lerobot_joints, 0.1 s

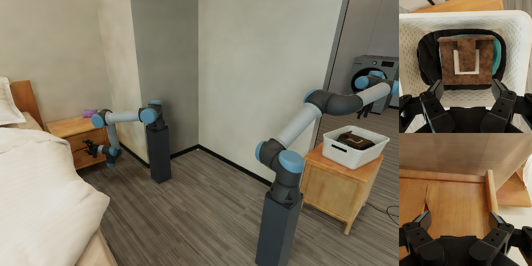R joints -229 8 84 -277 -94 -94, 507 -1010 363, 60 -80 7, 0 9 100, 85. L joints -14 -37 27 -80 -90 -91, -835 666 768, 0 -1 -100, -98 22 -1, 72. Camera 977 1015 1338, -61 -67 -42, -74 67 0
{"right_j1.pos": -229.5, "right_j2.pos": 8.5, "right_j3.pos": 84.2, "right_j4.pos": -276.8, "right_j5.pos": -93.7, "right_j6.pos": -93.5, "right_grip.pos": 100, "left_j1.pos": -13.6, "left_j2.pos": -36.6, "left_j3.pos": 27.3, "left_j4.pos": -80.5, "left_j5.pos": -89.9, "left_j6.pos": -91.2, "left_grip.pos": 85}

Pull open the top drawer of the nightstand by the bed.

{"right_j1.pos": -238.4, "right_j2.pos": 15.3, "right_j3.pos": 71.9, "right_j4.pos": -275.3, "right_j5.pos": -89.4, "right_j6.pos": -95.4, "right_grip.pos": 100, "left_j1.pos": -13.6, "left_j2.pos": -36.6, "left_j3.pos": 27.3, "left_j4.pos": -80.5, "left_j5.pos": -89.9, "left_j6.pos": -91.2, "left_grip.pos": 85}
